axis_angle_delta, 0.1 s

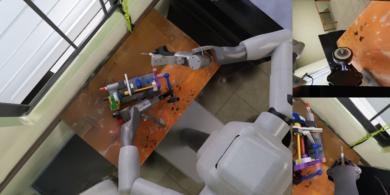R 502 -165 192, 71 22 -67, 59 -70 40, 10. L 331 -94 62, -34 -87 -36, 24 28 -93, 14. Camera 368 78 1330, 3 -6 -100, -78 -62 1

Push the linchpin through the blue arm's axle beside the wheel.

right position: -1.7 1.4 2.7; rotation: -0.63 0.06 0.78 9.0; gripper: 0.0
left position: 0.0 0.0 0.0; gripper: 0.0
